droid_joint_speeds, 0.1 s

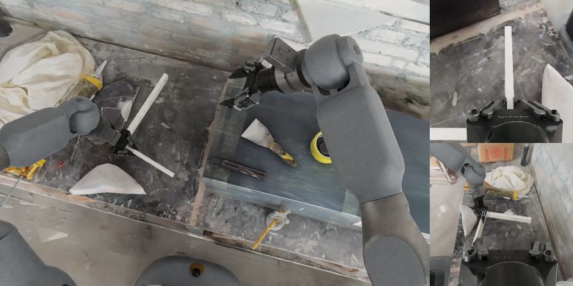R joints -115 -67 85 63 82 -27 -72, 564 -12 503, 5 64 -77, 100 -8 -1, 71. L joints 128 41 -54 -90 -41 -11 44, 462 264 89, 0 -37 -93, -94 32 -12, 11. Camera 177 -73 1327, 29 7 -95, 22 -97 0

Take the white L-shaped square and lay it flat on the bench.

[0.00, 0.00, 0.00, 0.00, 0.00, 0.00, 0.00, 0.29, 0.67, 0.02, -0.15, 0.66, -0.62, -0.39, 0.28, 1.00]
